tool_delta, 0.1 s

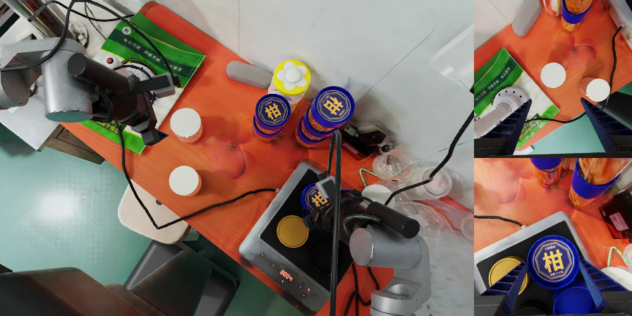R 229 793 32, -22 89 40, 88 0 48, 94. L -196 688 236, 32 94 12, 35 0 -94, 103. Camera 885, 0 98 18, 100 0 0

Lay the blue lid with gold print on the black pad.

R497500505500500500459 L500500500500500500501
